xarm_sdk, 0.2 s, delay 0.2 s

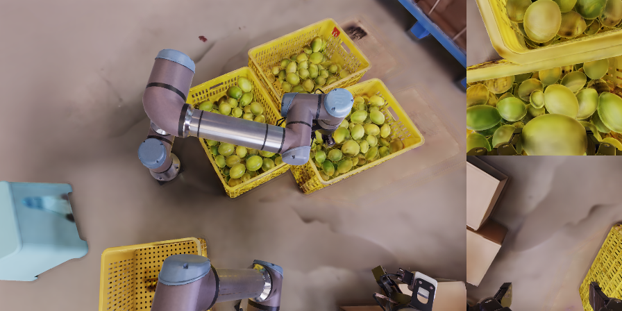R 376 -440 429, 48 2 -87, 0 100 2, 88. L 601 29 291, 23 -2 -97, 37 93 7, 71. Camera 89 -85 1158, 19 27 -95, 82 -57 0
right.set_servo_cartesian([376.4, -439.7, 429.1, 178.4, 29.0, 179.1])
right.set_gripper_position(850)
left.set_servo_cartesian([601.4, 28.8, 290.9, 176.1, 13.1, 157.3])
left.set_gripper_position(686)

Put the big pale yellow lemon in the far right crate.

left.set_servo_cartesian([622.2, -1.0, 265.4, 175.5, 14.6, 156.7])
left.set_gripper_position(290)
